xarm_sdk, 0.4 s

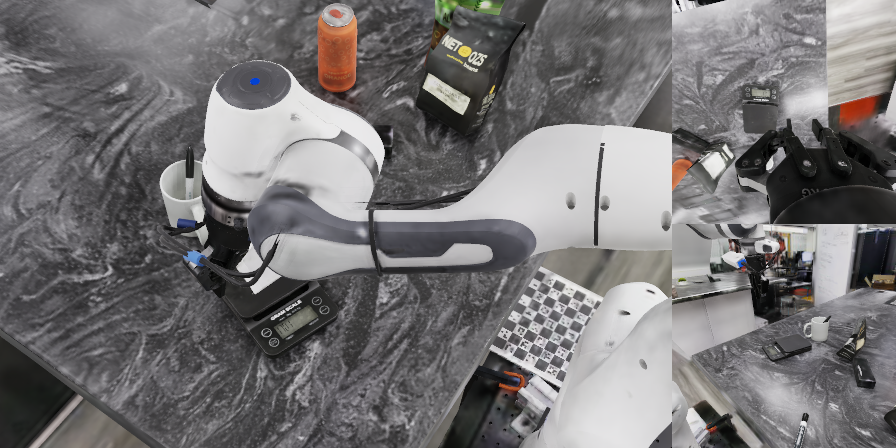R 465 149 223, 12 9 -99, 29 95 12, 40. Camera 60 600 1186, 28 -50 -82, -87 -50 0
arm.set_servo_cartesian([465.1, 149.1, 223.3, 173.1, 5.3, 162.4])
arm.set_gripper_position(387)

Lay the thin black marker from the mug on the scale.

arm.set_servo_cartesian([520.9, 106.6, 214.9, 176.2, 9.6, 149.3])
